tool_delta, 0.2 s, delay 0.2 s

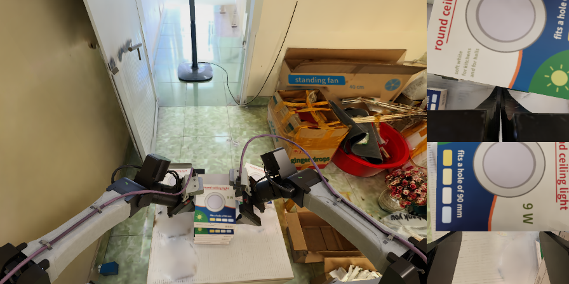R 85 656 307, -80 60 0, 4 5 100, 86. L -53 672 312, 80 59 10, 15 -3 -99, 0. Camera 835, 1 75 66, 100 -2 0

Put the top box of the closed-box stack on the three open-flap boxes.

R526503509497511486501 L514499497502511507500
